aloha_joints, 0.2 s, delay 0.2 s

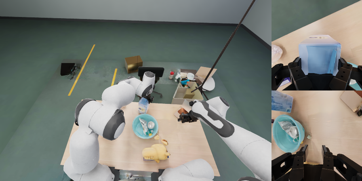R joints 22 -31 -47 -154 2 125 -60, 356 -327 226, 5 42 -91, -9 -90 -42, 32. L joints -23 20 -7 -108 5 128 -53, 548 -50 185, 1 2 -100, -41 -91 -3, 70. Camera -44 24 1064, 63 1 -78, 4 -100 2
[-0.395, 0.347, -0.129, -1.890, 0.092, 2.233, -0.930, 0.82, 0.378, -0.548, -0.820, -2.681, 0.040, 2.182, -1.054, 0.37]

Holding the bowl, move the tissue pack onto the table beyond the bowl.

[-0.412, 0.357, -0.107, -1.877, 0.140, 2.258, -0.982, 0.36, 0.391, -0.548, -0.825, -2.683, 0.038, 2.186, -1.042, 0.37]
